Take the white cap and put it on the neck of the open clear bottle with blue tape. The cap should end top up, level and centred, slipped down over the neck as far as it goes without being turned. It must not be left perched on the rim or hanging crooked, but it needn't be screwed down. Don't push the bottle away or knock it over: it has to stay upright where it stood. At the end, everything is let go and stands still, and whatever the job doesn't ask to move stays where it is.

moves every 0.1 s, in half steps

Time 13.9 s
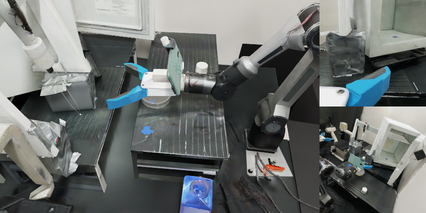C546 R463622387402501519519501598145

R507498509499502497500
R515496517499504493500
R538490539497512486493
R556480558495518481493
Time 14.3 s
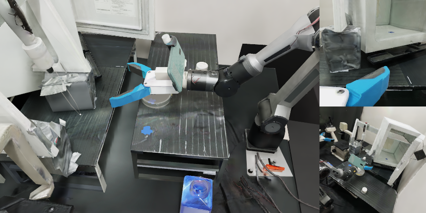C546 R466623390403507522522501598141

R582476579494526472488
R600476593490532466491
R619482594488534461488
R628488587484534459492
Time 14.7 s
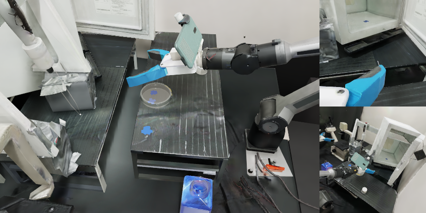C546 R482619405411526537539501592125

R638494574480536459488
R645498564479538461492
R651502553477540462488
R658506547477542462492
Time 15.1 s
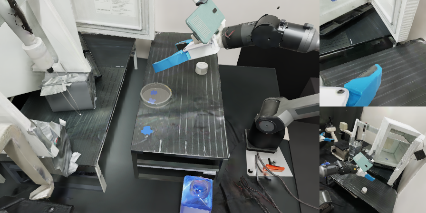C546 R505619415429550549557501582111

R653510533475540466490
R645514521475538470493
R623514507479532476492
R598512497482526482495
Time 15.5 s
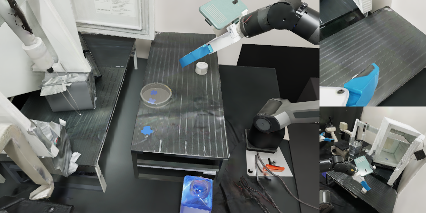C546 R527622419449567555573500568100

R568506493487518488500
R548502494490514492500
R526498495494506498500
R514494497
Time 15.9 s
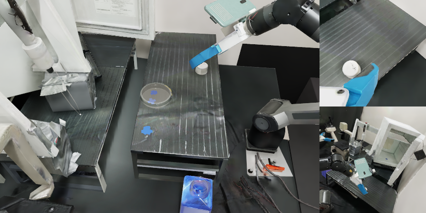C546 R534623419457572554578500563099

R505492498
R500492496
R501492498
R501492498
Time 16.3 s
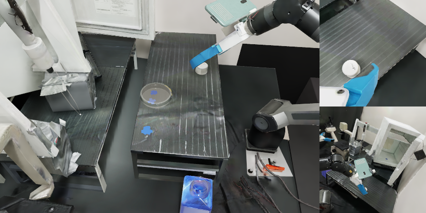C546 R534623419457572554578500563099

R501492498
R501494498
hold
hold
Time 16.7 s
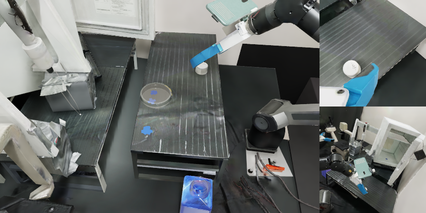C546 R534622419456572554578500563099

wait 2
R500508500
R500516500
R497536501500502500491
R494554504501502498491
R493556508500502500487
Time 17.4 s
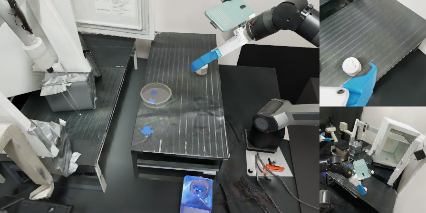C546 R534628418456573553578501563088

R495550513503502499491
R497536514504502500492
R497524512
R500514511502502501477
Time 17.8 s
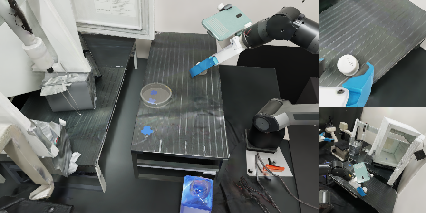C546 R533633419457572554578500563073

R501508509502500501479
R500506504502500501490
R497506501
R497506501
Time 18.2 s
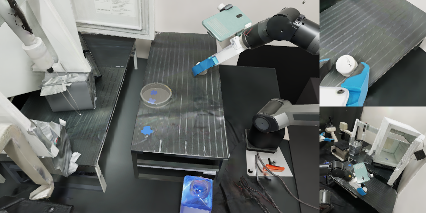C546 R533633419456572554578500563058

R499506502
R500504504500500500460
R501502503500500500460
R499500502501500498460
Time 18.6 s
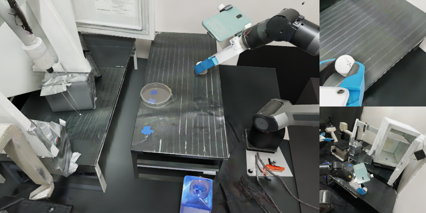C546 R533634420456572555578500562037

R498502499500500500463
R500500500500500500463
R501500503500500500463
hold
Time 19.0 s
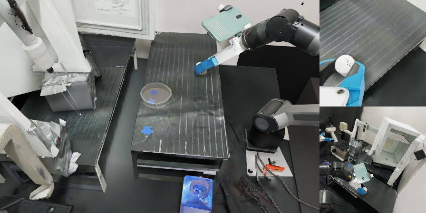C546 R533634420457572555578500562037

hold
hold
hold
hold
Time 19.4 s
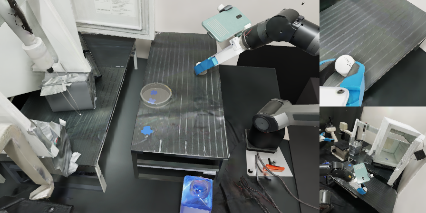C546 R533634419456572554578500563037

hold
R498490499
R499480497
R486460486500492500490
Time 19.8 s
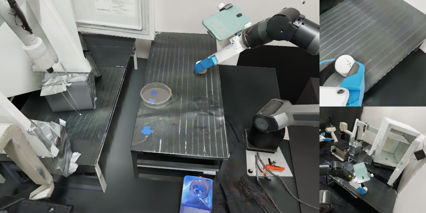C546 R533632419455571555578500563037

R478446474500486500490
R456442443499470497490
R441450417497458497490
R435464391498446495490
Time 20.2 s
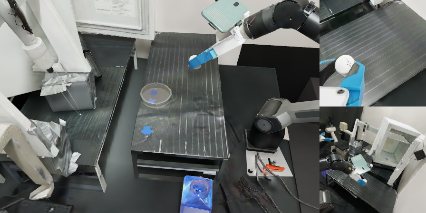C546 R524621410444569546564500577037

R436476376498442495490
R446486363498438495490
R456492359499438493490
R470498356500438494490
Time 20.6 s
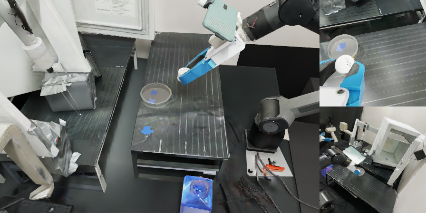C546 R515617386432569523532501595037

R481502352500438494490
R497508354500438496490
R510508355502440496490
R527512355502438496490
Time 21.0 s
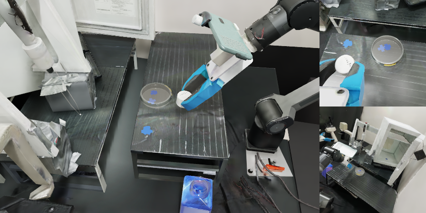C546 R514617361428570496495500600037

R538516354502438496490
R546518376502446496490
R552518389502450496490
R548516414503460499490
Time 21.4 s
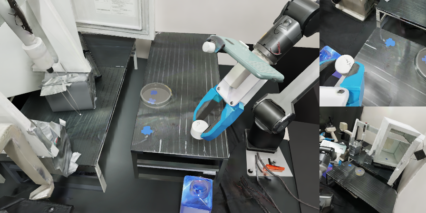C546 R522619339435571473462501593037

R544514429502466501490
R536512450502474501490
R528510464502480501490
R518506477502488501490
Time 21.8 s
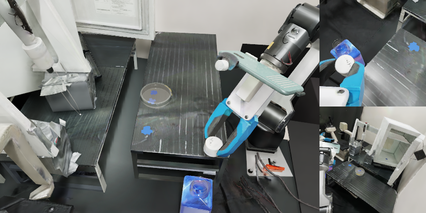C546 R528621329441572463448501585037

R513506484502492501490
R507504494
R503504499
R498504504
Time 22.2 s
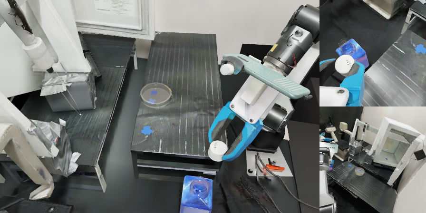C546 R530621327442572461445501584037

R496504505
R497504507
R498504506
R498504506
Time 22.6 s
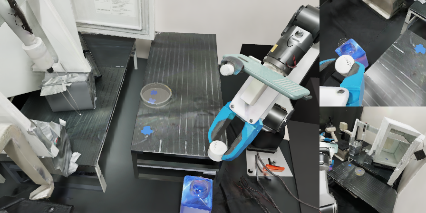C546 R529622327442572462446500584037

R498502504
hold
hold
hold
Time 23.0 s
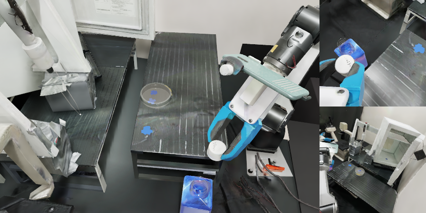C546 R529622328441572462446500584037

hold
R495500491
R490502483500498500490
R479500467500496500490
R469502450
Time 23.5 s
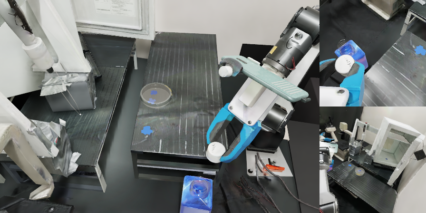C546 R528622326441572462445500584037

R462504439500494500490
R460502434497494501490
R463500442497494501490
R469500448497494501490
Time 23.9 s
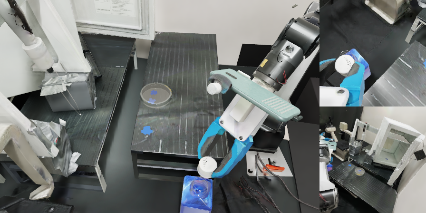C546 R522624317443572461443499582037

R480498459
R485498468
R492498477
R494496482
